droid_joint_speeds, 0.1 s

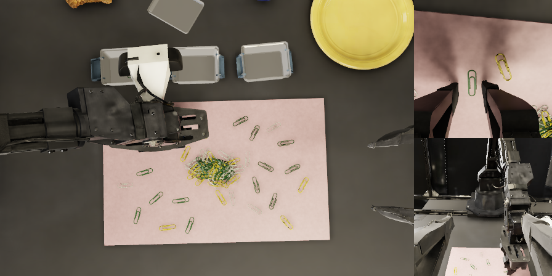R joints 1 -54 67 -2 -17 0, -3 -181 323, -2 100 8, 100 1 2, 62. L joints 9 21 19 0 52 -86, 62 83 17, -1 2 -100, 10 -99 -2, 20. Camera 3 -3 862, 7 2 -100, 0 -100 -2

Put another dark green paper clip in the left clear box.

[0.00, 0.00, 0.00, 0.00, 0.00, 0.00, 0.01, 0.00, 0.00, 0.00, 0.00, 0.00, 0.00, 0.66]
